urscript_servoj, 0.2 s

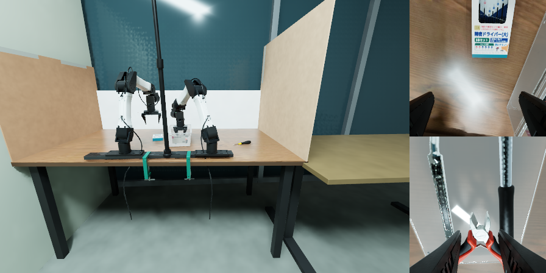R joints 37 116 81 -56 0 33, 295 -36 40, -2 -2 -100, 6 -100 2, 41. L joints -14 102 86 -71 -1 -26, 330 180 151, 6 1 -100, 24 -97 0, 91. Camera -893 -193 369, 97 -2 -26, -2 -100 0
servoj([0.6429, 2.0307, 1.4058, -0.9775, 0.0002, 0.5680]) # right
rq_move(142) # right
servoj([-0.2406, 1.7787, 1.5019, -1.2477, -0.0229, -0.4589]) # left
rq_move(3) # left

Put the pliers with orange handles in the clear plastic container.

servoj([0.6429, 2.0307, 1.4053, -0.9775, -0.0008, 0.5686]) # right
rq_move(106) # right
rq_move(0) # left
